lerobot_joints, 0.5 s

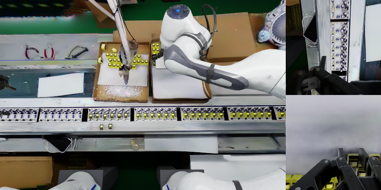R joints -61 68 77 -114 -73 109 46, 574 -159 29, -2 0 -100, -2 100 0, 30. L joints -23 -39 51 -148 33 118 94, 338 433 201, 0 0 -100, 100 0 0, 88. Camera 191 -54 762, 29 1 -96, 0 -100 -1
{"right_j1.pos": -60.7, "right_j2.pos": 67.8, "right_j3.pos": 77.2, "right_j4.pos": -114.4, "right_j5.pos": -73.0, "right_j6.pos": 109.2, "right_j7.pos": 46.2, "right_grip.pos": 34, "left_j1.pos": -23.0, "left_j2.pos": -38.6, "left_j3.pos": 51.0, "left_j4.pos": -148.2, "left_j5.pos": 32.7, "left_j6.pos": 117.7, "left_j7.pos": 93.8, "left_grip.pos": 100}

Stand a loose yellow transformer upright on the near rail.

{"right_j1.pos": -59.7, "right_j2.pos": 68.6, "right_j3.pos": 76.6, "right_j4.pos": -113.5, "right_j5.pos": -74.6, "right_j6.pos": 110.6, "right_j7.pos": 46.4, "right_grip.pos": 34, "left_j1.pos": -23.0, "left_j2.pos": -38.6, "left_j3.pos": 51.0, "left_j4.pos": -148.2, "left_j5.pos": 32.7, "left_j6.pos": 117.7, "left_j7.pos": 93.8, "left_grip.pos": 100}
